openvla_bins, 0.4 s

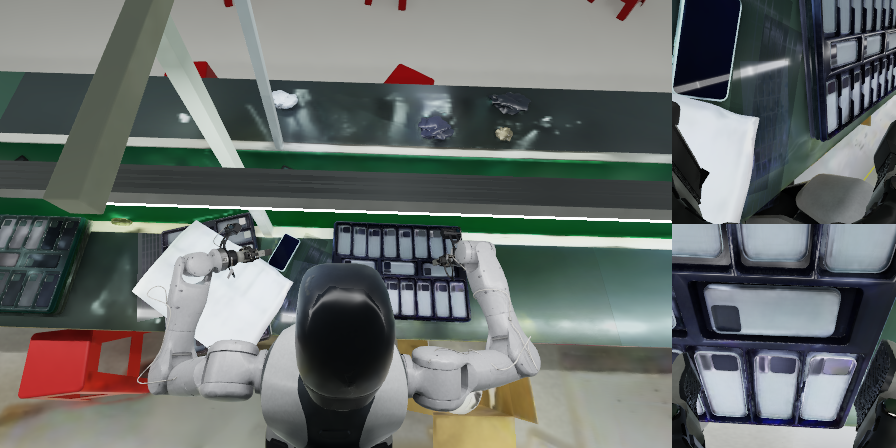R 442 157 1245, -4 26 96, 100 1 4, 110. L -274 105 1162, 69 -10 72, 71 -13 -70, 119. Camera 1323, 1 -37 -93

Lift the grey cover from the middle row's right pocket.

129 136 138 115 131 130 224 145 126 130 118 137 124 242
